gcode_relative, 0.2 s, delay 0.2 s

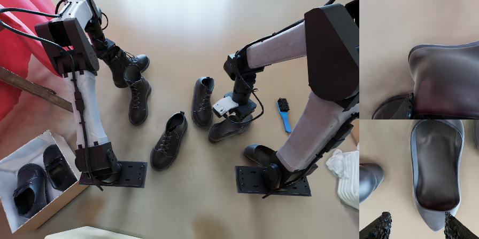R 239 -175 147, -20 -8 -98, 85 48 -21, 50. L 491 394 181, 0 10 -99, 86 -51 -6, 9. Camera -73 9 705, 46 6 -89, 5 -100 -4

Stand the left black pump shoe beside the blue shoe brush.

T1 G91 G1 X0.5 Y-0.5 Z0.2 A0.0 B-0.2 C0.1 S50.7
T2 G91 G1 X0.3 Y0.1 Z0.2 A0.1 B0.1 C0.0 S0.0
